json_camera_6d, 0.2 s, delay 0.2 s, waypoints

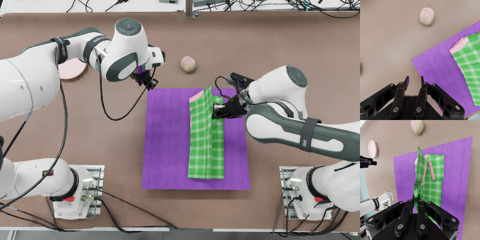R 140 -14 847, -45 26 85, 89 20 41, 12. L -150 -146 917, -1 29 96, 86 49 -14, 40. Camera 1042, -2 -32 -95
{"right": {"position": [0.140, -0.014, 0.847], "rotation": [0.065, -0.943, 0.326, 0.888, 0.204, 0.412], "gripper": 0.012}, "left": {"position": [-0.150, -0.146, 0.917], "rotation": [0.514, -0.818, 0.258, 0.858, 0.495, -0.141], "gripper": 0.040}}

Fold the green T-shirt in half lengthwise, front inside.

{"right": {"position": [0.170, 0.002, 0.891], "rotation": [0.046, -0.950, 0.307, 0.871, 0.189, 0.454], "gripper": 0.000}, "left": {"position": [-0.100, -0.148, 0.927], "rotation": [0.670, -0.708, 0.225, 0.742, 0.632, -0.222], "gripper": 0.040}}
